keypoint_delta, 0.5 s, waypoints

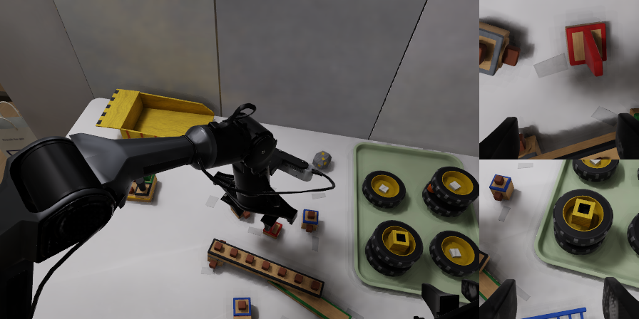R 275 478 159, -7 70 71, 100 0 9, 51. L 30 605 342, 8 100 -1, 83 -7 -55, 57. Camera 693, 0 78 62, 100 0 0

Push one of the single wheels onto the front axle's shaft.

R500500500505500501496499500 L507492465475499460549500528
